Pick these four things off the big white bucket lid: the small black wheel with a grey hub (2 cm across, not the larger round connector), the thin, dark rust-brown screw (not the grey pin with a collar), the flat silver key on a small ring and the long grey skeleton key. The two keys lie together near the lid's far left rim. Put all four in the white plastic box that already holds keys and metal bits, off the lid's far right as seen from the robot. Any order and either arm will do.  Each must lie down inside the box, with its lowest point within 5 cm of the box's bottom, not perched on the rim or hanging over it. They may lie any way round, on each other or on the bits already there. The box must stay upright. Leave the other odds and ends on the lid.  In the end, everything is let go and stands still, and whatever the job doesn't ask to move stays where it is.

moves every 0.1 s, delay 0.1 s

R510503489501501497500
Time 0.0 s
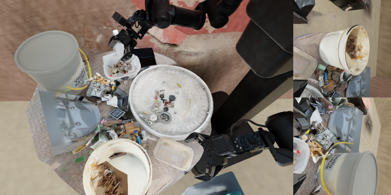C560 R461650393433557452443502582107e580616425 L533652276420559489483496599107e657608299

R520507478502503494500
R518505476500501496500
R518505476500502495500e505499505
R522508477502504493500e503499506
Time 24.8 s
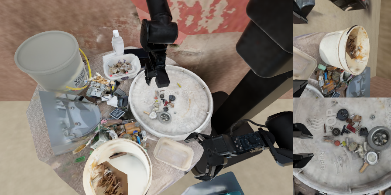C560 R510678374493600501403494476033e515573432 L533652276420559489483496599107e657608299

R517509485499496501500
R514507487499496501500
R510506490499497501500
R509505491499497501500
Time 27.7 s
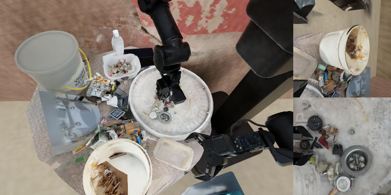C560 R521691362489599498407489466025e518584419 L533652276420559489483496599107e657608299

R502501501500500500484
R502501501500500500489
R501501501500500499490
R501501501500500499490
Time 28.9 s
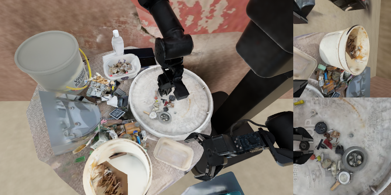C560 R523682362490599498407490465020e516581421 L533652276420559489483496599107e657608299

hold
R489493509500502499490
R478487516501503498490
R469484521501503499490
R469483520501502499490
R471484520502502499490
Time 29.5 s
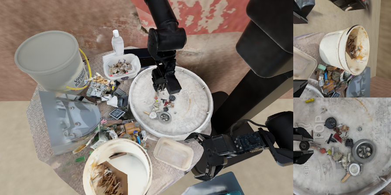C560 R515678368493600499405493468020e514574427 L533652276420559489483496599107e657608299

R470485520501503499490
R470486520501503498490
R469486522502503498490
R468489522501502499490
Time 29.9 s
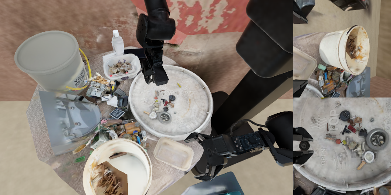C560 R505672375497600501404497471020e512565433 L533652276420559489483496599107e657608299

R467492523501503499490
R468494525502503499490
R468496523502503499490
R468498524502503498490
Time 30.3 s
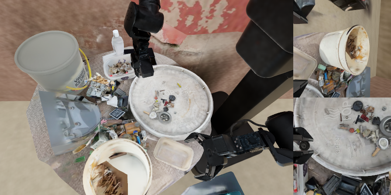C560 R494670383499600502403500474020e512559437 L533652276420559489483496599107e657608299

R468499524502503498490
R468499524502503499490
R468499524502503499490e502501505
R469499523502503498490e502502504
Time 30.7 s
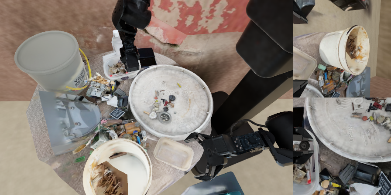C560 R481669392502600504403503477020e512557438 L533652276420559489483496599107e657608299

R472507522501504498490
R473514521501503498490
R479515518502503498490
R488523512502502499490
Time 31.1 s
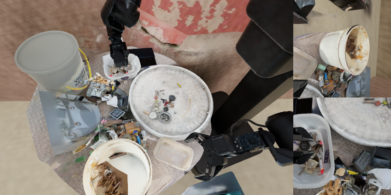C560 R469672401505600505402506482020e512559437 L533652276420559489483496599107e657608299

R495532507
R500531504
R501525503
R501513500500500499514
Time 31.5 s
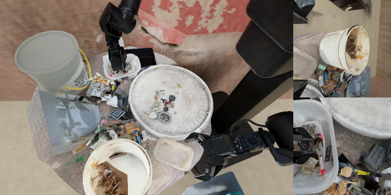C560 R466682404506600507402507483020e512566433 L533652276420559489483496599107e657608299

R501505500500500499513
R500501499500500499510
hold
hold
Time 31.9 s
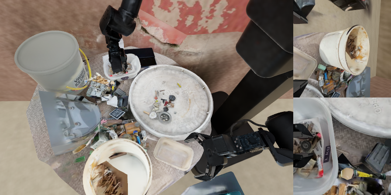C560 R466684404507600507402508483032e512568431 L533652276420559489483496599107e657608299

hold
hold
R500491498
R499482498
R496466498
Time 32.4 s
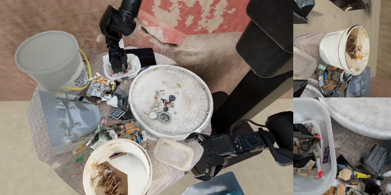C560 R467682403508599507402509483032e512566432 L533652276420559489483496599107e657608299

R495456499
R494469499e502486515
R495488500e503498508
hold
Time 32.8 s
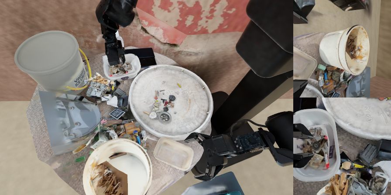C560 R465670402507600507402508483032e512560436 L533652276420559489483496599107e657608299

R502501502
hold
hold
hold
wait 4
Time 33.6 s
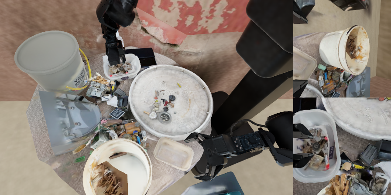C560 R466670403507600507402508483032e512560437 L533652276420559489483496599107e657608299

R513500494500499502500
R526500488499498503500
R534500482498496502500
R534500483498497502500
R530500485498497501500
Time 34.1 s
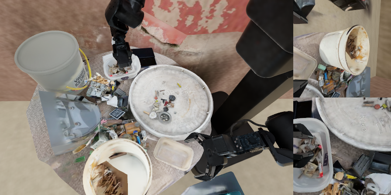C560 R475670398503600506402504480032e514560441 L533652276420559489483496599107e657608299

R531501485498497501500
R532501484498497502500
R533502484498497501500
R533504485499497502505e506513503
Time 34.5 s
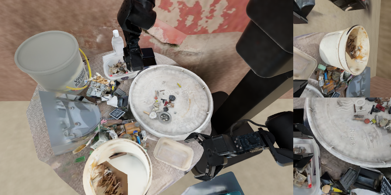C560 R487670392500600504403501476032e515561443 L533652276420559489483496599107e657608299

R534506485499497502505e506516502
R535508484498497501500
R533511485498497501500
R533513484498497501500
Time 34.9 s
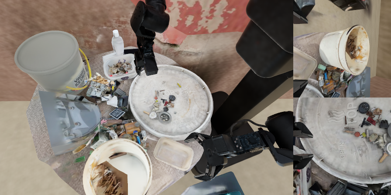C560 R499672387496600502404496473036e517566443 L533652276420559489483496599107e657608299

R533513485499497501500
R532515486499497501500
R529516486498497501500
R527515489
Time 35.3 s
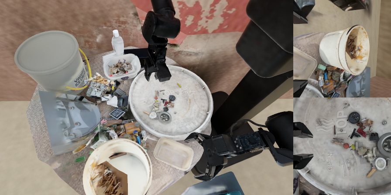C560 R509677381492600500405492469036e518572440 L533652276420559489483496599107e657608299

R521511491500498500500
R516509492
R513508493499499501500
R511507495
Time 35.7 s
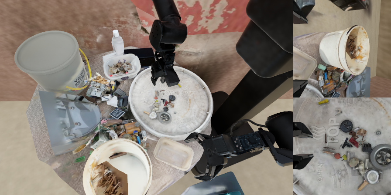C560 R516681378491600499406491467036e520578437 L533652276420559489483496599107e657608299

R511506496
R509505495499499500500
R507504496
R507504497
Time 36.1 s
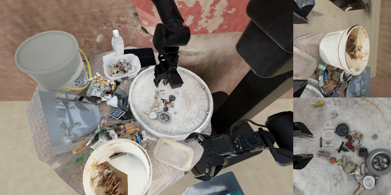C560 R520683377490600498406490467036e521580437 L533652276420559489483496599107e657608299

R507504496500499501500
R506504496
R504502497
hold
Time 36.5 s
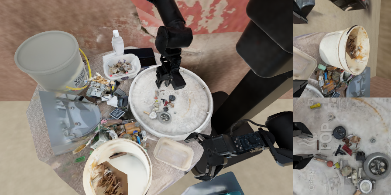C560 R522685376490599498406490466036e522582435 L533652276420559489483496599107e657608299

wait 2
R502507496500499500494
R504513492500499500494
R505515494
R504515496
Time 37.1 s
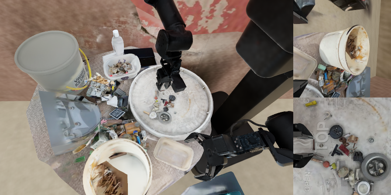C560 R522687374489599498407489466032e522584433 L533652276420559489483496599107e657608299

R501512499
R501510500
R501507501
R502505501
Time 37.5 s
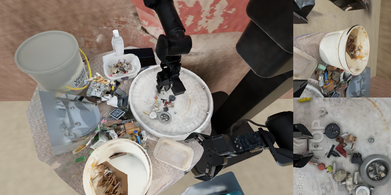C560 R522692373489599498407489466031e523586432 L533652276420559489483496599107e657608299

R501503500500500499484
R501502500500500499484
R501501501500500500489
R501501501500500500492
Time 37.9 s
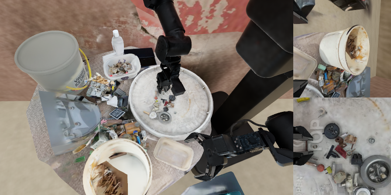C560 R522692373490599498407490466024e523586431 L533652276420559489483496599107e657608299

R501501501500500500492
R501501501500500500492
R501495501
R502489501
R502478501
R502470500
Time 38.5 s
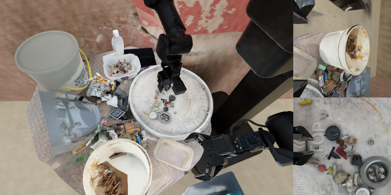C560 R524689374490599498407490466024e523585432 L533652276420559489483496599107e657608299

R500480499
R498493498
hold
hold
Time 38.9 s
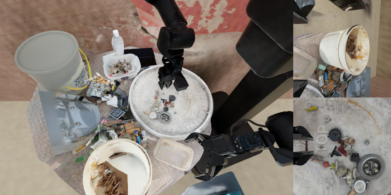C560 R524683373490599498407490466024e522582434 L533652276420559489483496599107e657608299

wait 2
R489493508501501498490
R478485515502502497490
R479487512
R480487511501502500490
R480485515502502497490
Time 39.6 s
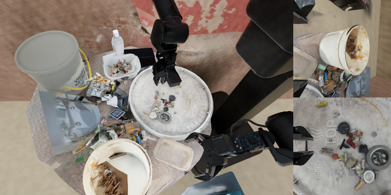C560 R517679377493600500406493468024e519577437 L533652276420559489483496599107e657608299

R471482518503503498490
R467483518503503499490
R467485519502503499490
R467486520502503498490
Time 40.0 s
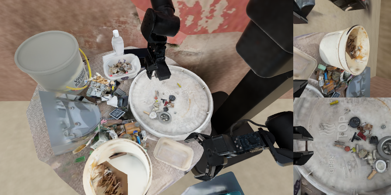C560 R508673384497600503404498471024e517569441 L533652276420559489483496599107e657608299

R467490521503503498490
R465494521503503499490
R466496522503504498490
R466497522503504498490
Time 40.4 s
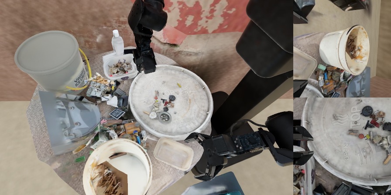C560 R496670391501600507403503475024e516562443 L533652276420559489483496599107e657608299

R466498522503503499490
R467499522503503498490
R480499514502502499490
R480504513502502499490
